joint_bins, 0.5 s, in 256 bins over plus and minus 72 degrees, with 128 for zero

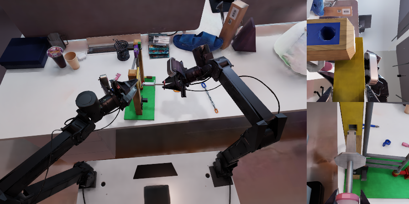R joints 15 86 85 -54 -53 -51, 302 -65 265, 9 87 -49, 99 -10 1, 20. L joints -40 53 44 9 12 -89, 259 54 335, 63 -78 -1, 2 0 100, 33. Camera -145 8 863, 52 -3 -85, -8 -100 -2

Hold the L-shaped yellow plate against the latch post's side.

130 128 128 130 129 131 0 128 127 127 128 128 128 0
